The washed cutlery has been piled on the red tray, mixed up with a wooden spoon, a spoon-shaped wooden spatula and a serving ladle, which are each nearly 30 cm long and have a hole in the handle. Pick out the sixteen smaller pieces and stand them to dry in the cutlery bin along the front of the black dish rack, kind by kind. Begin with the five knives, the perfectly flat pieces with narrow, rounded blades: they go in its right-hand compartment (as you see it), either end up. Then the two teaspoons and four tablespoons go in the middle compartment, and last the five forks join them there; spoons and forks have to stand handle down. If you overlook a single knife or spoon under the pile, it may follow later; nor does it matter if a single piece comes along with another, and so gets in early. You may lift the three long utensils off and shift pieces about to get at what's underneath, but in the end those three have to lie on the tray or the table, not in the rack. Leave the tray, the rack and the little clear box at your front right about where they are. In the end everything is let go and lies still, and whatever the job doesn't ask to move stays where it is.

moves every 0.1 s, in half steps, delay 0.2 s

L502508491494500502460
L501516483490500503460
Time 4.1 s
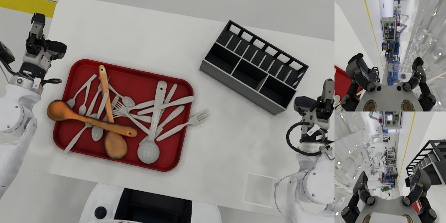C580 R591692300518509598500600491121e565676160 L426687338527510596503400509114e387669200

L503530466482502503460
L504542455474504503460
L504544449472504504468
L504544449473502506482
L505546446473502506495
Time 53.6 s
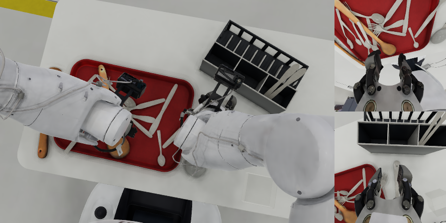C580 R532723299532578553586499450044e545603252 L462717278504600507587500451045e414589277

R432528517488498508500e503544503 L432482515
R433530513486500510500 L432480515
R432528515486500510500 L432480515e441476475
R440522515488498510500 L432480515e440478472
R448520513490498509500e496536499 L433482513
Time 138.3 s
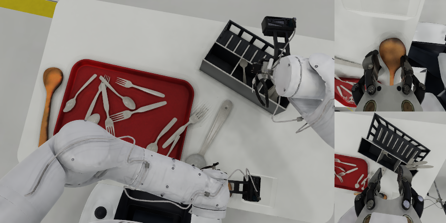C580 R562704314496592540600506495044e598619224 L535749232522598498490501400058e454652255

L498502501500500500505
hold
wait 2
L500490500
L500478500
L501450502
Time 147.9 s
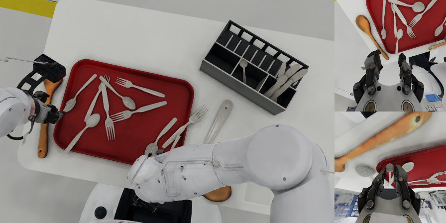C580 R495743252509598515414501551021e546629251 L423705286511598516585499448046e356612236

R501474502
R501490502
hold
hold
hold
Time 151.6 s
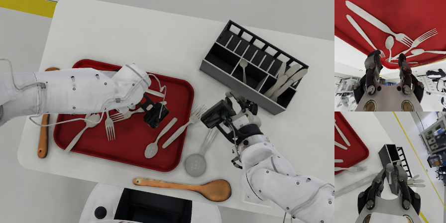C580 R542707298482545588573446542021e605632206 L466737300487599511434500425046e410632275

R537484529509528524490e496534478
R537484527509528524490
R537484529511528524490 Le510482507
R534486530511528524490 Le511478509
R533490528511528524490 L497498503
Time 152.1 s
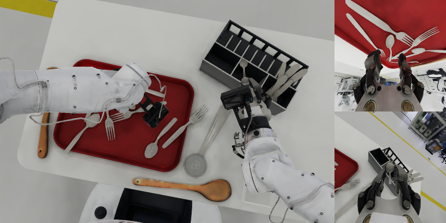C580 R552701307498532595592464514021e603640202 L466737300487599511434500425046e411630276

R533494528511528524490
R534496530509528524490e478548490
R534496530509528524490e474550489
R535496527512528526490 Le510480507
R535500527512528526490 Le512480507
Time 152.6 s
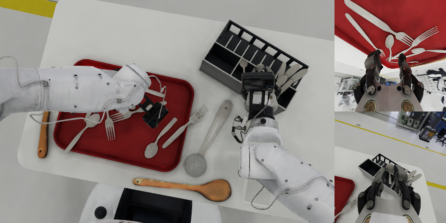C580 R560698314514525596598483491021e599648201 L465737300487598511434500425046e412629276

R532506524509526523490 L501498504
R528512519507524519490
R514536506505514511490
R503556497502508506490
R499570488
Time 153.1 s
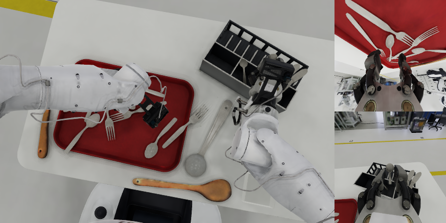C580 R567699319528520594596502471021e592657201 L466737300487598511434500425046e413626277

R496568487 Le510484505
R496560487e471530485 Le510484505
R497552488e473528487 L497498503
R500536492
R500524494
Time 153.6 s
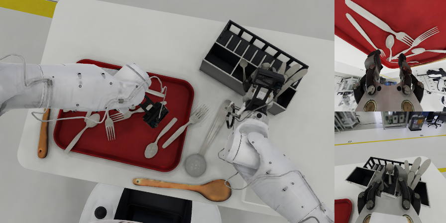C580 R566714317530521593595503469021e586664199 L466737301487598511434500425046e415625278

R499510498500500500525
R499504498500500500525
R500502500500500500520
R500502500500500500505
hold
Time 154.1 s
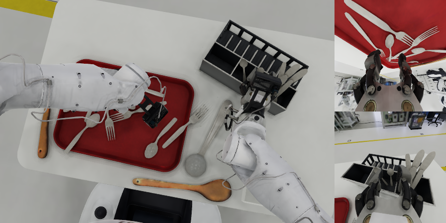C580 R566717316530522593595503469044e584666199 L465737301487598511434500425046e415625278

hold
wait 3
R497494490
R494490481
R489478470
R488472466 Le509488504
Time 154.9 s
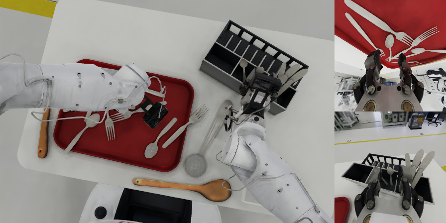C580 R565716315530521593595503469044e585665197 L465737300487598511434500425046e415624278

R487472470 Le509488504
R491478476 L499498504
R493484483e502502479
R496488487e500504479
R498492486
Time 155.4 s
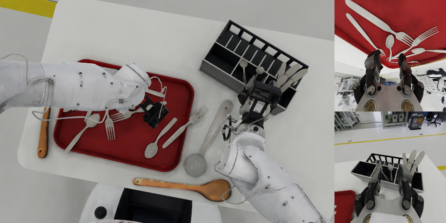C580 R563710308530521593595503469044e588664193 L466737300487599511434500425046e416623278

R497490488
R497488490
R497488490
R497490488
R498494492 Le509490504
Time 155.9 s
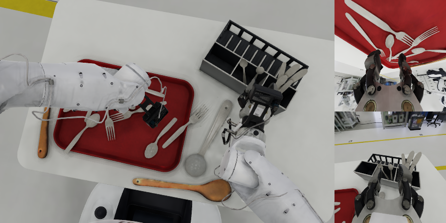C580 R562708306530521593595503469044e589664190 L465737301487598511434500425046e416623278

R499498496e495506489 Le509490502
Re495506491
hold
hold
hold
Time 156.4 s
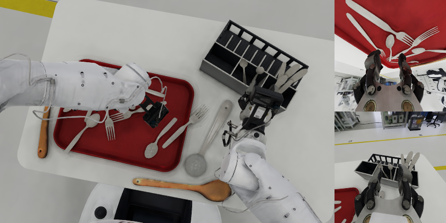C580 R562707305530521593595503469044e589664188 L466737301487598511434500425046e417622279

hold
hold
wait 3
R508500491 L501510498
R516502483 L499520498
R532506466 L499538498
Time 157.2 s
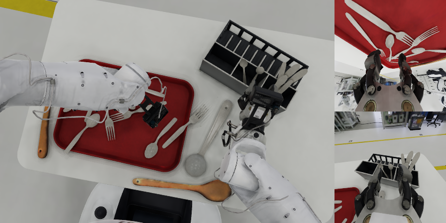C580 R562707304530521593595503469044e590663187 L466737301487599511434500425046e417623278

R543508452 L498552499
R549510446 L497550497
R547510447 L497542497
R536508458e512484455 L499530498
R527506469e504490463 L498524499
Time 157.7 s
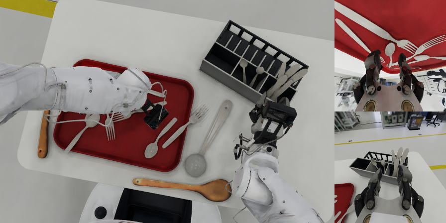C580 R572708294529521593595503469044e594659179 L466747301487599511434500425046e420628277

R514504483 L498514499
R507502494 L498508499
L500504500500500500460
L500504500500500500460
L499502498500500500468
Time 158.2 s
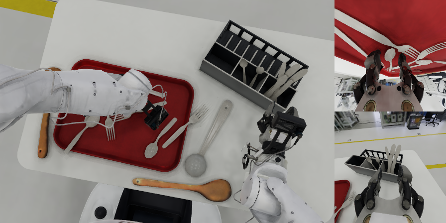C580 R575709290530522593595503469044e596657174 L466750301487599511434500425033e422631276

L499502498500500500468
L499502498500500500468
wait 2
L499494498
L499484498
L500468500
L499460502
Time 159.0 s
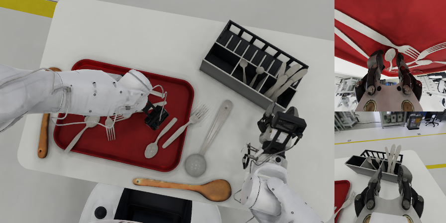C580 R575709290530522593595503469044e596657174 L466749300487599511434500425033e421630277

L501462502
L501470502
L501478502
Re493506490 L499482502
Re492508488 L501484502
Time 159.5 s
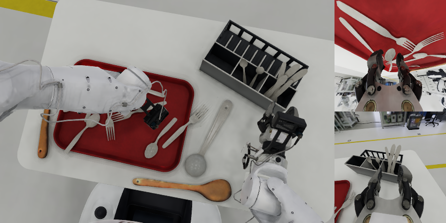C580 R575709290530522593595503469044e595657174 L466742300487599511434500425033e419625278

L501482502
L500482500
L498482501
L499486502
L499492502
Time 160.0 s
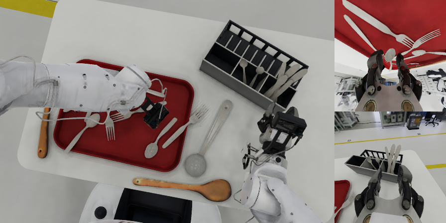C580 R575709290530521593595503469044e595658173 L466738300487599511434500425033e418623278

hold
hold
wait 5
L511494503501496496490
L522488504500492492490
L545478510499486482490
